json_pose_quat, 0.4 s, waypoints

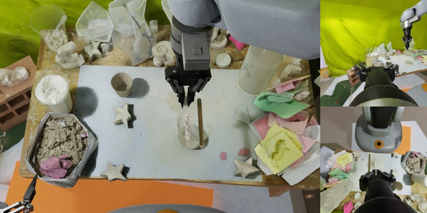R 439 -47 142, -26 1 -97, -3 100 1, 9. L 304 320 135, 93 -26 -25, -27 -96 0, 102. Camera 101 16 961, 38 -1 -93, -2 -100 0
{"right": {"position": [0.439, -0.047, 0.142], "rotation": [0.130, 0.018, -0.991, -0.005], "gripper": 0.009}, "left": {"position": [0.304, 0.320, 0.135], "rotation": [0.083, 0.783, -0.110, 0.607], "gripper": 0.102}}

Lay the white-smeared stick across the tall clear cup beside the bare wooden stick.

{"right": {"position": [0.433, -0.056, 0.131], "rotation": [0.147, -0.001, -0.989, 0.002], "gripper": 0.000}}
